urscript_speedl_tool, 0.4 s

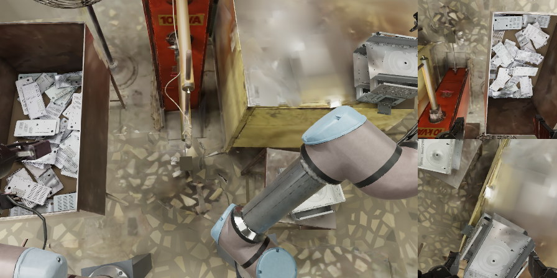R 726 703 560, 21 97 14, -40 -5 92, 87. L -349 626 174, -8 88 47, -99 -1 -15, 88. Camera 1165, 8 95 30, 100 -9 0

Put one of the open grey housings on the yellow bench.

speedl(in_tool([-0.128, -0.027, 0.269, 0.21, -0.06, 0.59]), a=5) # right
rq_move(1) # right
speedl(in_tool([0.000, 0.000, 0.000, 0.00, 0.00, 0.00]), a=5) # left
rq_move(0) # left
